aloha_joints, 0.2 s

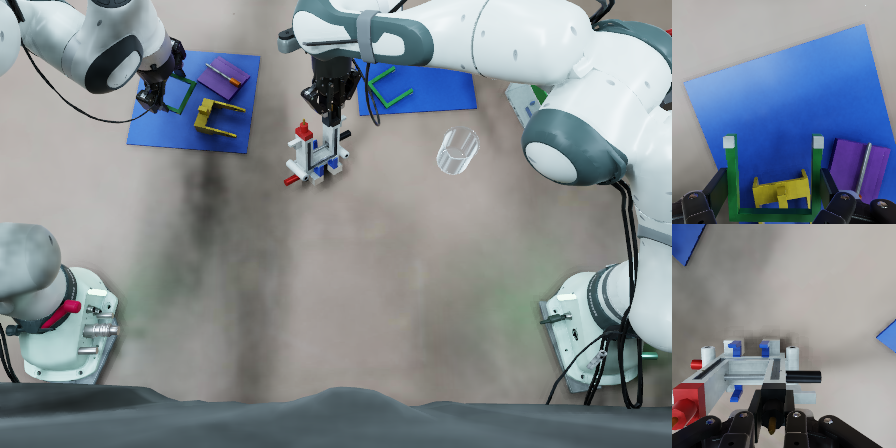R joints 53 40 -6 -84 22 105 -2, 365 7 127, -41 0 -91, 58 -77 -26, 21. L joints 6 4 -31 -147 12 154 -103, 430 342 106, 10 1 -100, 92 -38 8, 77. Camera -172 1 1146, 29 0 -96, 1 -100 1
[0.110, 0.063, -0.541, -2.566, 0.214, 2.690, -1.792, 0.87, 0.932, 0.694, -0.098, -1.461, 0.379, 1.840, -0.035, 0.24]

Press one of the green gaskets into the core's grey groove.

[0.060, -0.037, -0.588, -2.607, 0.438, 2.694, -1.909, 0.42, 0.889, 0.728, -0.113, -1.408, 0.454, 1.743, 0.109, 0.00]
